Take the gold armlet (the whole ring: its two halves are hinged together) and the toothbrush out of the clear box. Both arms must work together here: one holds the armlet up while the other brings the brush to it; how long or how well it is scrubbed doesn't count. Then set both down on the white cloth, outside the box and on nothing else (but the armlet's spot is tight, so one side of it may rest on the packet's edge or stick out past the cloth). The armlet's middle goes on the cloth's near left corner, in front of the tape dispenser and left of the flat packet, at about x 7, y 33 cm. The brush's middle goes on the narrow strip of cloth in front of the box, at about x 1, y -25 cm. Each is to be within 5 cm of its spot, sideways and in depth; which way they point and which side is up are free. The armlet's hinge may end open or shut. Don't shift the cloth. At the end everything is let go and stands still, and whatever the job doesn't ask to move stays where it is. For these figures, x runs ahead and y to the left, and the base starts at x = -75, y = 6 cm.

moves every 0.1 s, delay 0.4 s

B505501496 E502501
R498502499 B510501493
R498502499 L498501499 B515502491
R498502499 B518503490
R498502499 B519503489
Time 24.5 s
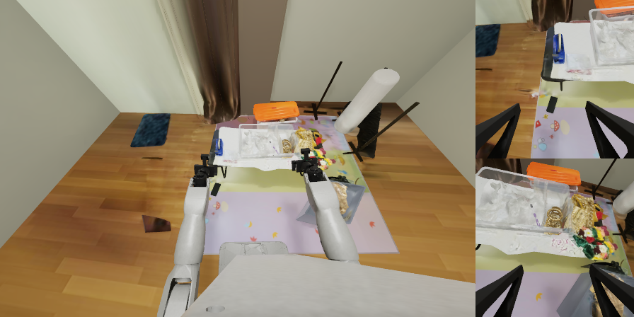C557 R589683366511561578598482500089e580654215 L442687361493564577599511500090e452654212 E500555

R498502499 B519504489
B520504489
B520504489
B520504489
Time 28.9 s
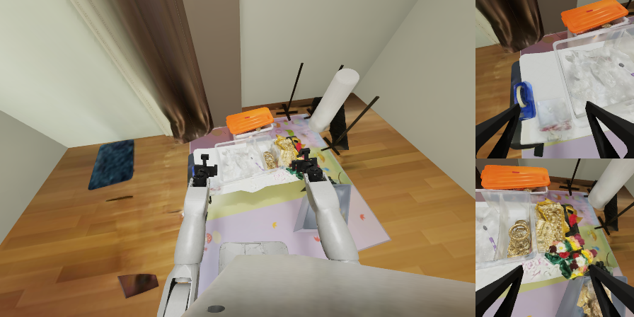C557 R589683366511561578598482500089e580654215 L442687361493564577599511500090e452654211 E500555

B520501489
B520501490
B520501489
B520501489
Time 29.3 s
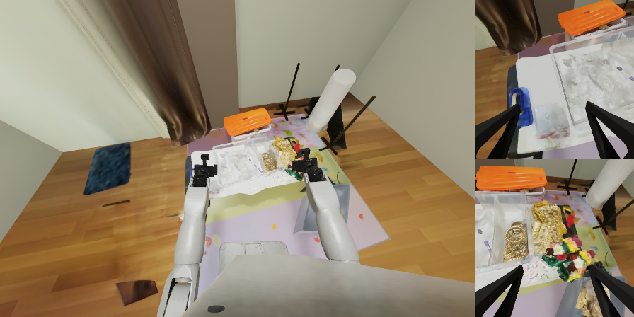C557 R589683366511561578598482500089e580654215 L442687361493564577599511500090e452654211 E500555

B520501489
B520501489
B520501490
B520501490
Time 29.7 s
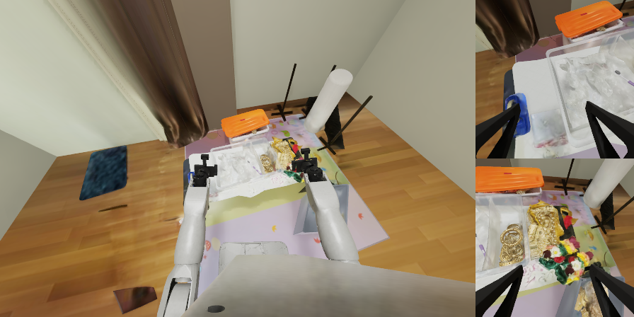C557 R589683366511561578598482500089e580654215 L442687361493564577599511500090e452654211 E500555

B520501489
B521501489
B521501489
B521501489
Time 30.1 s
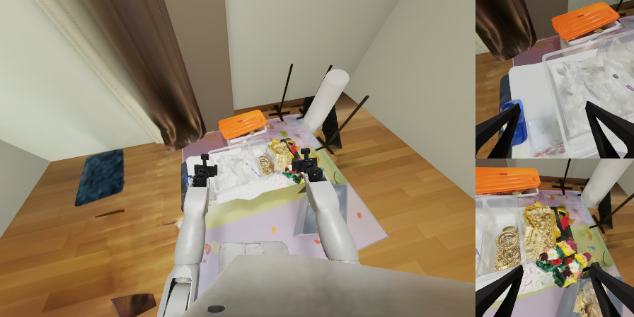C557 R589683366511561578598482500089e580654215 L442687361493564577599511500090e452654211 E500555

B520501489
B520501489
B520501489
B520501490
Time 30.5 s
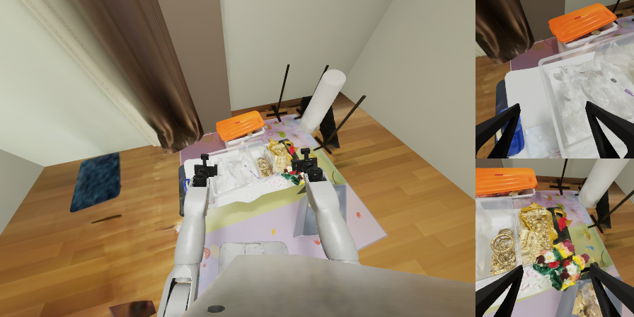C557 R589683366511561578598482500089e580654215 L442687361493564577599511500090e452654211 E500555

B520501489
B520501489
B520501489
B520501489
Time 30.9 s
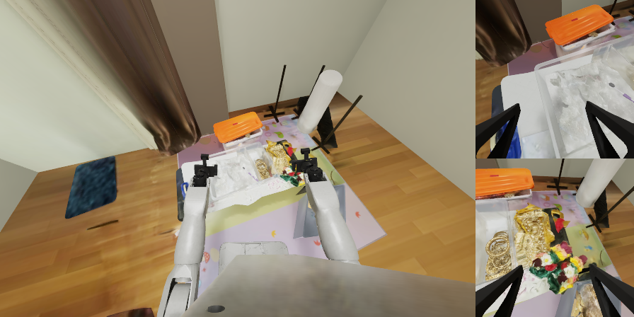C557 R589683366511561578598482500089e580654215 L442687361493564577599511500090e452654211 E500555

B521501489
B521501489
B521501489
B520501490
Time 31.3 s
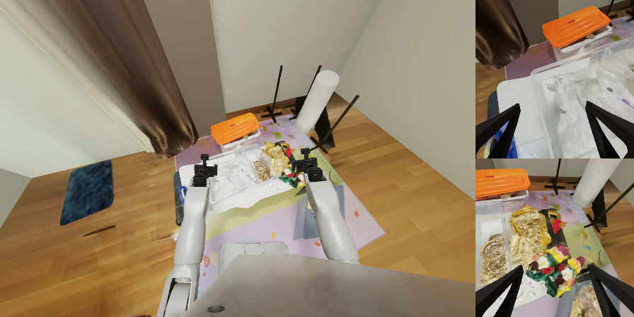C557 R589683366511561578598482500089e580654215 L442687361493564577599511500090e452654211 E500555

B520501490
B520501489
B520501489
B520501489
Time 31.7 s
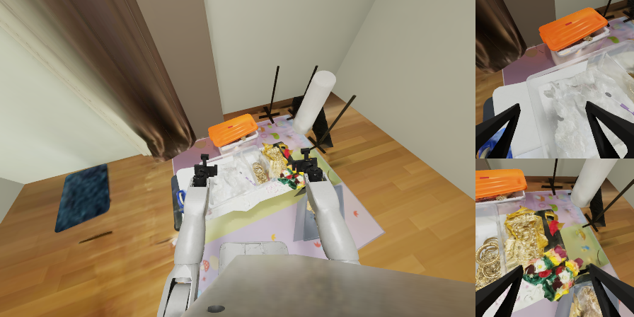C557 R589683366511561578598482500089e580654215 L442687361493564577599511500090e452654211 E500555

B521501489
B521501489
B521501490
B521501489
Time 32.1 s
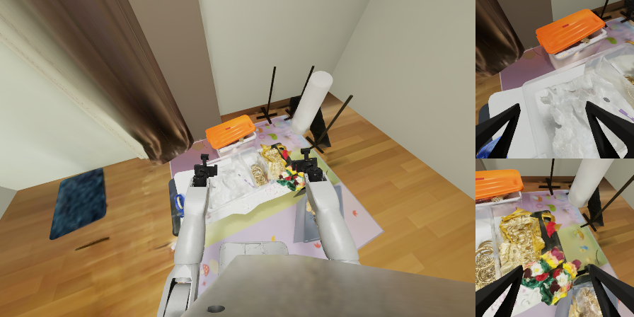C557 R589683366511561578598482500089e580654215 L442687361493564577599511500090e452654211 E500555

B520501490
B520501489
B520501489
B520501489
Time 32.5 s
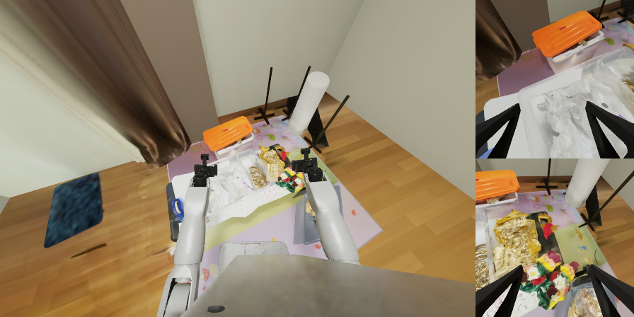C557 R589683366511561578598482500089e580654215 L442687361493564577599511500090e452654211 E500555

B520502489
B520502489
B521502489
B521501489
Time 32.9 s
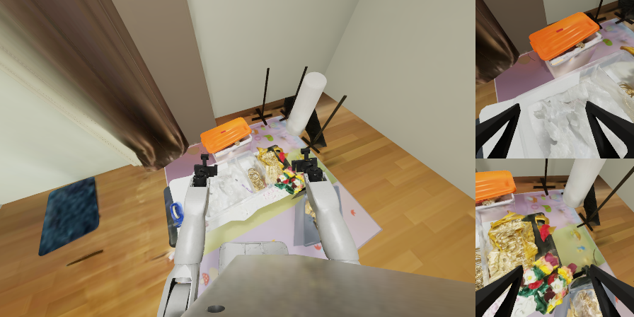C557 R589683366511561578598482500089e580654215 L442687361493564577599511500090e452654211 E500555

B521501489
B521501490
B520501490
B520501489
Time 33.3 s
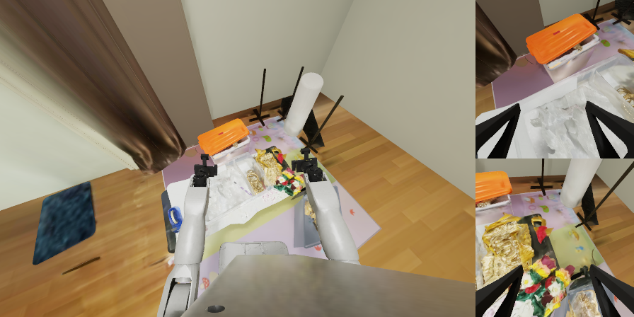C557 R589683366511561578598482500089e580654215 L442687361493564577599511500090e452654211 E500555

B520501489
B520501489
B521501489
B521501489
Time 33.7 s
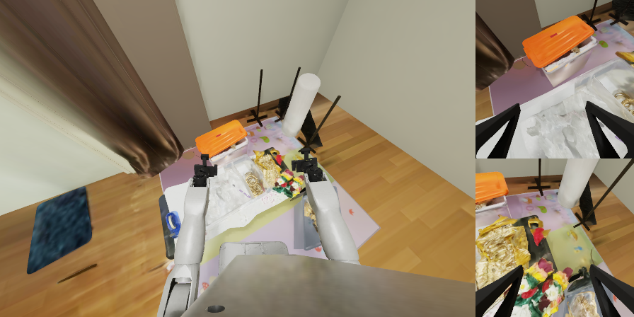C557 R589683366511561578598482500089e580654215 L442687361493564577599511500090e452654211 E500555

B521502489
B521502490
B520502490
B520501489
